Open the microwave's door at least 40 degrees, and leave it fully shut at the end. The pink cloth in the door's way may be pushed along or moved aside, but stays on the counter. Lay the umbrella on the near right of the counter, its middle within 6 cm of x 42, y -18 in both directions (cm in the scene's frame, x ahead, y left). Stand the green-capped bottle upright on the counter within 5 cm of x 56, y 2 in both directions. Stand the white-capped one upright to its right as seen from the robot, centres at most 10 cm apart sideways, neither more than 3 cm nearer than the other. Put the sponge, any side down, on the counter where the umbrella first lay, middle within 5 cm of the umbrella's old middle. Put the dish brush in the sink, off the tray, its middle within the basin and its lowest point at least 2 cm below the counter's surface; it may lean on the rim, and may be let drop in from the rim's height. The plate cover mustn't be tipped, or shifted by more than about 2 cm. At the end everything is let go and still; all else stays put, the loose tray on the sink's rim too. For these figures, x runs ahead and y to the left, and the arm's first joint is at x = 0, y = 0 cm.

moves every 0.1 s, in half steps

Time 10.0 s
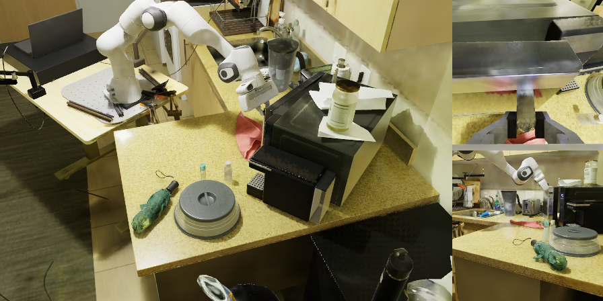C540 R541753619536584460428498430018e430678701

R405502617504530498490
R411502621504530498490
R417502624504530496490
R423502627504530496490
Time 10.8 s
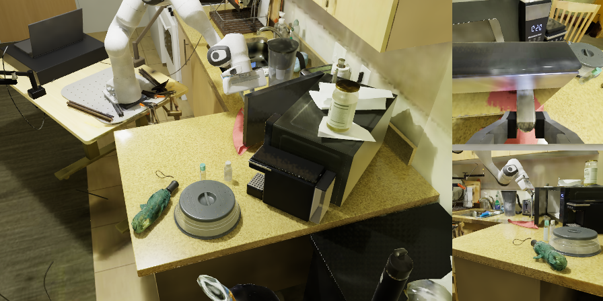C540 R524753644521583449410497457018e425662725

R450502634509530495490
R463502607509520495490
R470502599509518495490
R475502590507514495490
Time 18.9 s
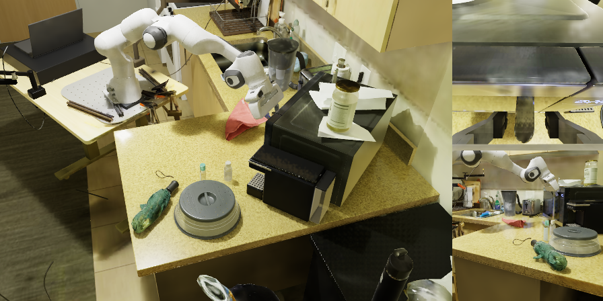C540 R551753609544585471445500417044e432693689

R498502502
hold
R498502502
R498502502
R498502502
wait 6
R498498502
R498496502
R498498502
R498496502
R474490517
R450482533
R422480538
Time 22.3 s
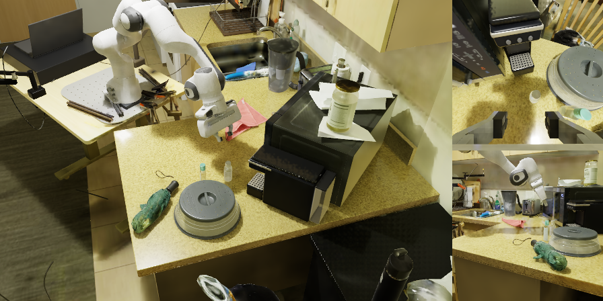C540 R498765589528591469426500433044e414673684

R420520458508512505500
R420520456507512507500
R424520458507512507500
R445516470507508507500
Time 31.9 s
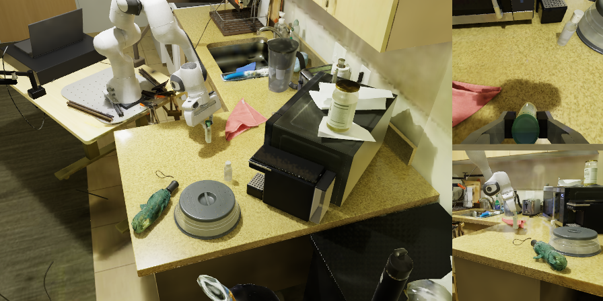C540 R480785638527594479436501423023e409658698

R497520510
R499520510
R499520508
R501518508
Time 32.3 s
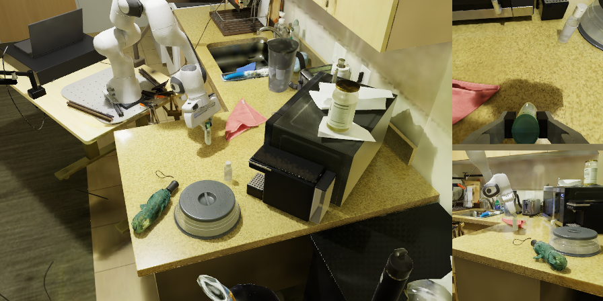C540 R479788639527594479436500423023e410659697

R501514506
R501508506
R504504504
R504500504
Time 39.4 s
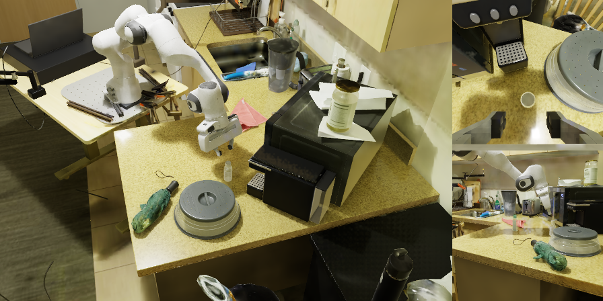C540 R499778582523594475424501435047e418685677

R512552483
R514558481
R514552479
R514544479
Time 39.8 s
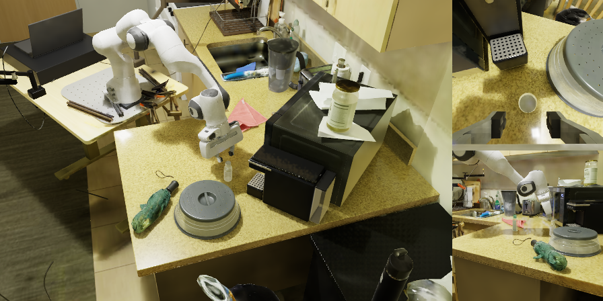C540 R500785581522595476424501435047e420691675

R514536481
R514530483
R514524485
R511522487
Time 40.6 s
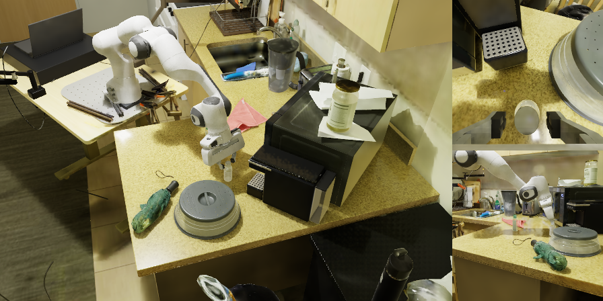C540 R502792578522594475424501435047e421699673

R507508493
R505504494
R504502496
R504502496
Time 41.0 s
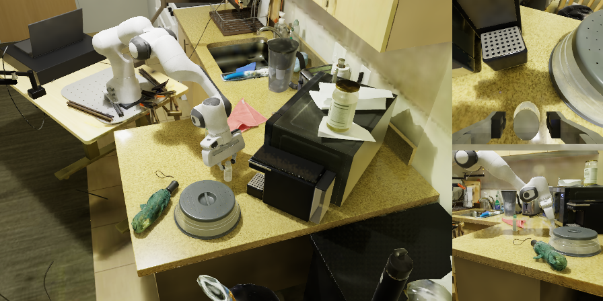C540 R502793578523594475424501435047e421700673

R504502498
R502502498
R502502498
R502502498
R502502498
R502502498
R502502498
R502502498
R502502498
hold
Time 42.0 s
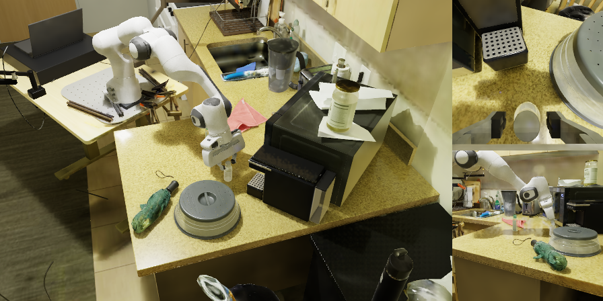C540 R502793578523594475425501434047e421700673

hold
hold
hold
hold
R500500500498502500495
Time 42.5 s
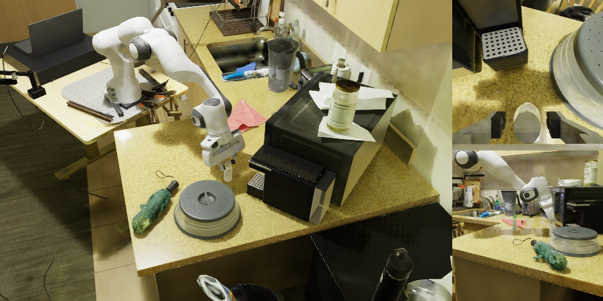C540 R502793578523594475425501434046e421701673

R500500500498502500495
R500500500498502500495
R500500500498502500495
R500500500498502500495
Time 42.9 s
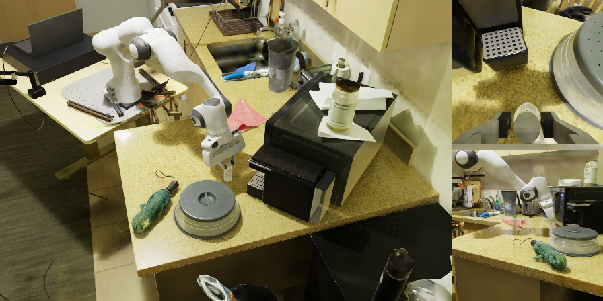C540 R502793578523594475425501434032e421701673

R500500500498502500495
R500500500498502500495
R500500500500502500495
R500502502500502502495
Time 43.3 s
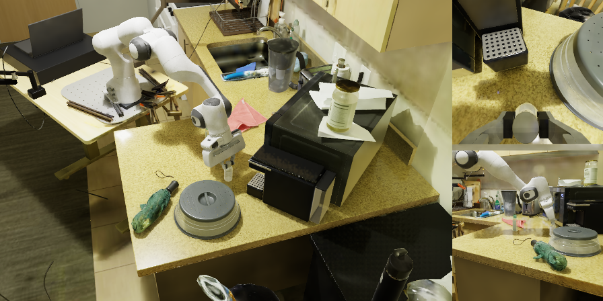C540 R503793578523594475425501434025e421701673

R500502502500502502495
R500502502500502502495
R498502500500502500508
R488478515
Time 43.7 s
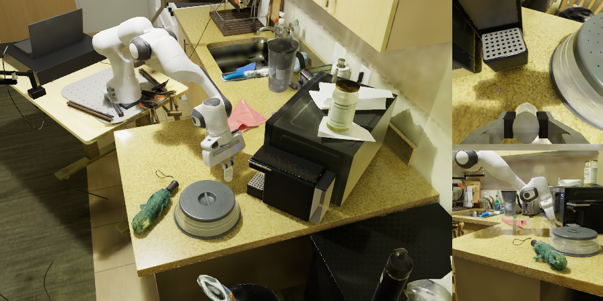C540 R503793577523594474425500434024e421700673

R477454528
R461442550500498500500
R444434571502496502500
R430444589504492502500
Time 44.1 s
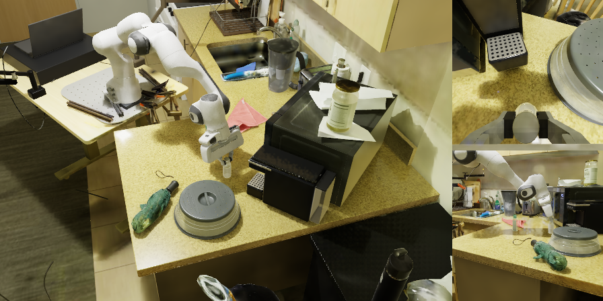C540 R500788580524593473425500434024e420693675

R423458603504490504500
R418470612504486504500
R417476618504484502500
R417478618504484502500
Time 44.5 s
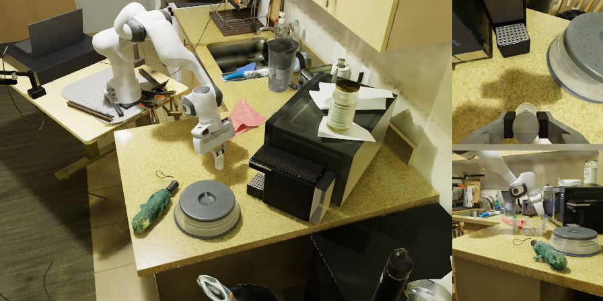C540 R492786591524594474427499431024e416680679

R419476618504484500500
R418474616504484500500
R418472614502482500500
R418472614502482500500
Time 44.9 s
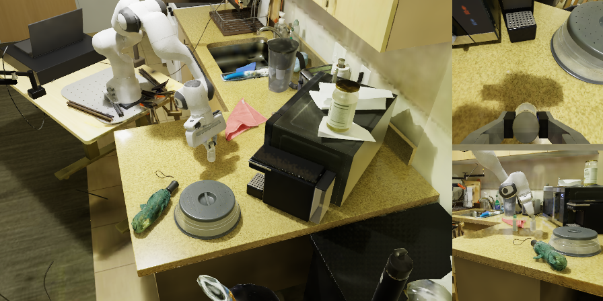C540 R483786604525594476431500428024e411671683

R420472614502482500500
R422474613502482500500
R424474609502484502500
R439476586500486502500
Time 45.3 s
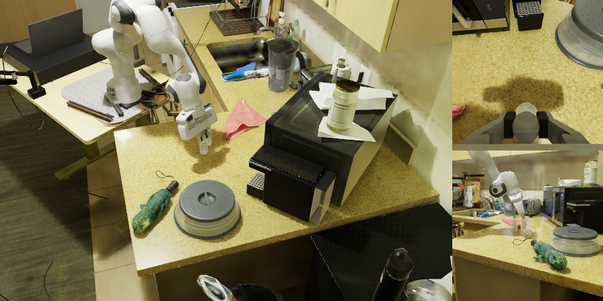C540 R474785616526594478435500424024e406663686

R448488575500486500500
R457500566500488500500
R462510558500488500500
R469508549500490500500
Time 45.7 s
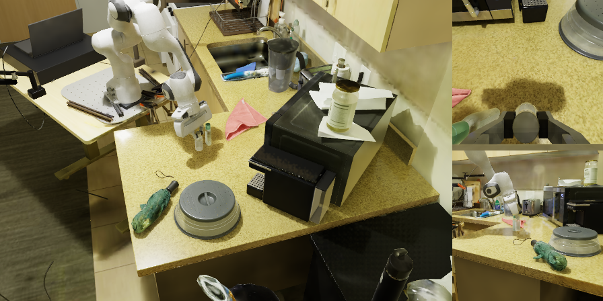C540 R469787622527594479437500422024e403661688

R478508536500490500500
R487508527500492500500
R492510521498492500500
R494512517498492500500
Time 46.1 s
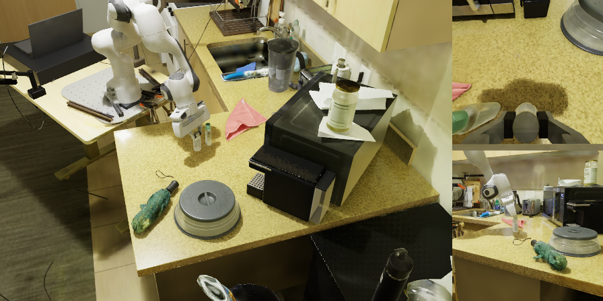C540 R467789624527594479438500422024e403661687

R496516516500492500500
R498518516500494500500
R499518514500494500500
R501512512498494500500
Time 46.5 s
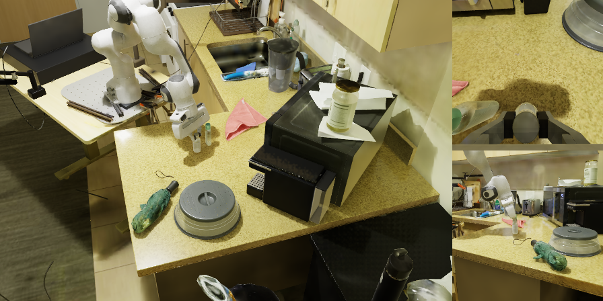C540 R467792625526594479438500422024e404662686

R501508510498494500500
R503502510498492500500
R503498510500492500500
R503498510500492500500
R503498510500494500500
R503498510500494500500
R503498510500494500500
R503498510500494500500
R503498510500494500500
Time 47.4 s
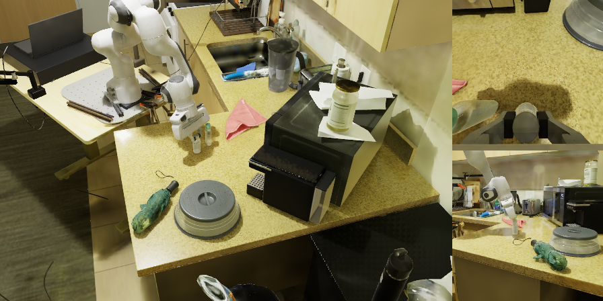C540 R467793625527594479438500422024e404663686

R503498510500494500500
R501498508
R497498506
R496498504
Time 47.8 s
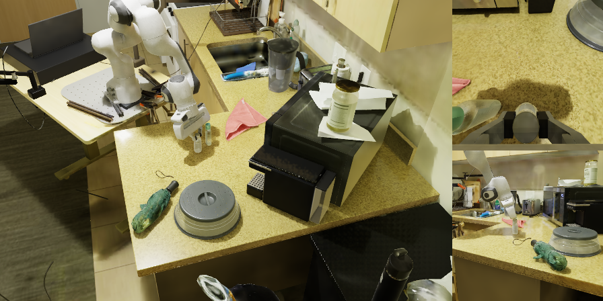C540 R468793626527594480440500420024e404663686

R494498501
R494498501
R494498503
R496498504
R496498504
R496498504
R496498504
R496498504
R496498502
R496498502
R496498502
R496498502
R496498502500500500524
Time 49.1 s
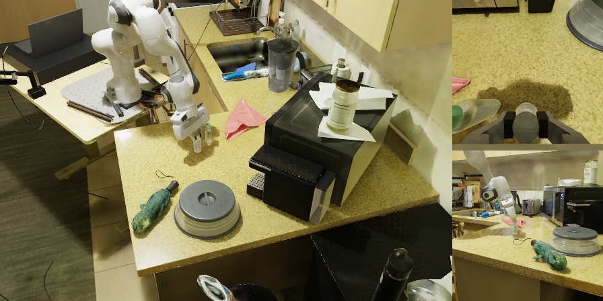C540 R467793626527594480440500420028e404663686

R496498502500500500524
R498496502500500500515
R500496502
R500496502
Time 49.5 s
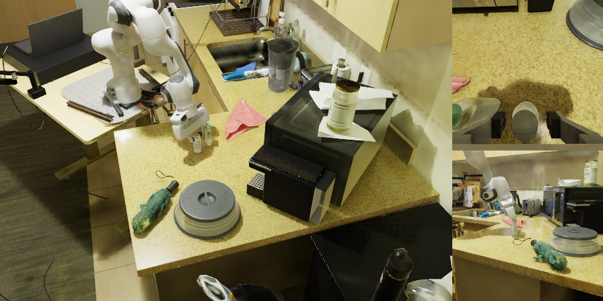C540 R467793626527594480440500420047e403663686

R500496502
R500496500
R500496500
R496456500
R490418501500502498500
R476406479504514496531
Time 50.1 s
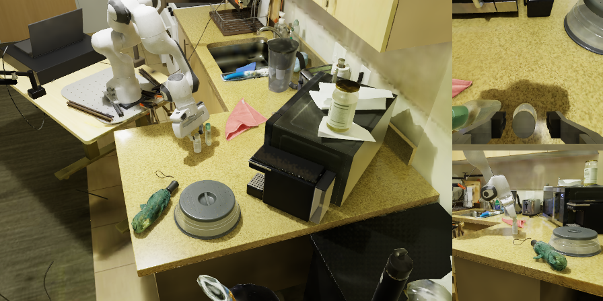C540 R467789625528594479439501421053e402661687

R462408460510526497531
R452436441514534497518
R451464429517540496500
R458486421519546494500
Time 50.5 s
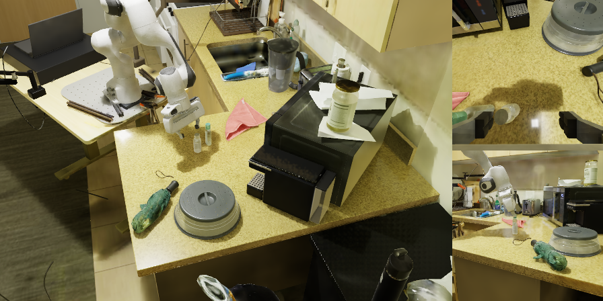C540 R459779616527594478428505431077e395655690

R466498416521548492500
R471504411521548492500
R474508405521548492500
R474512401521548492500
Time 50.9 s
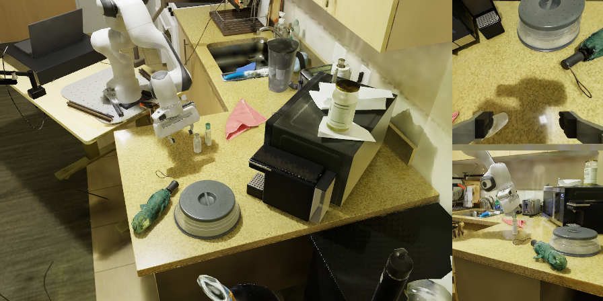C540 R452777605527594480415513449077e393657686

R474512399521548490500
R477514397521548490500
R475514397521548492500
R475516397519548492500
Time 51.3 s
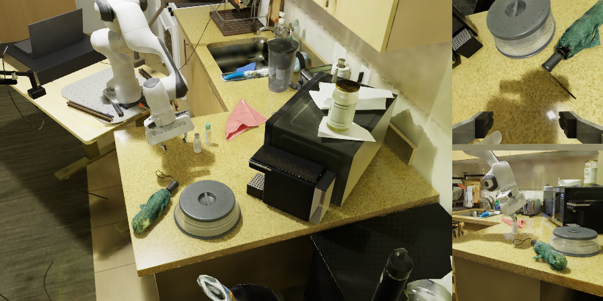C540 R446778592527595482407521471077e392660681

R475516397519550492500
R475518397519550492500
R475520395521548492500
R475524395521548492500
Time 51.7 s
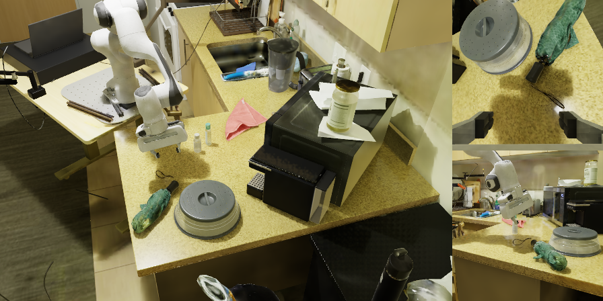C540 R440779579527595483404526495077e391666675

R475526393519548492500
R475530395519548492500
R476532399517544492500
R486528420515534493500
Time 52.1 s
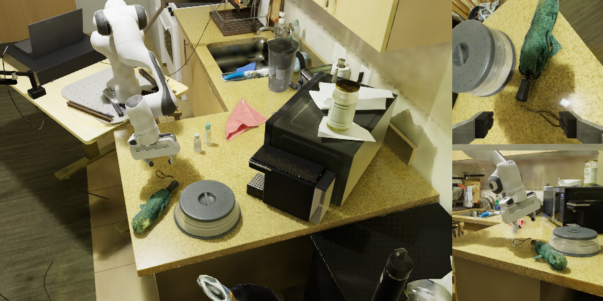C540 R434782566528595484406530517077e391673669

R489526429513530495500
R494524439512526497500
R496520443512524497500
R497518449510522499500
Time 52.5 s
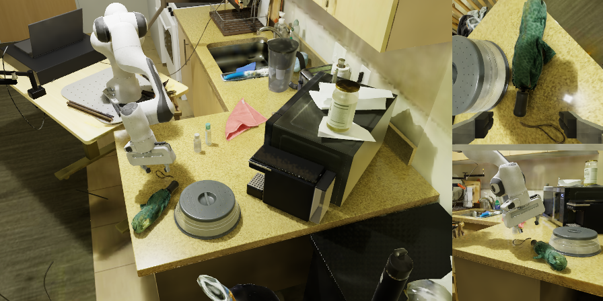C540 R431784559528595485410531529077e391678665

R497516455508518499500
R500512466508514499500
R499512470508512499500
R499510470508512501500
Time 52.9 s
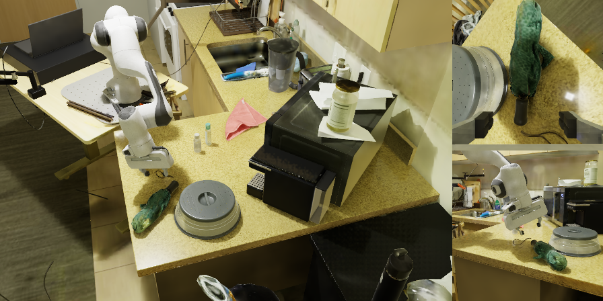C540 R430786556529595486412532534077e391682663

R499510470506512501500
R497510470506514501500
R499510472506512501500
R500510478506510501500
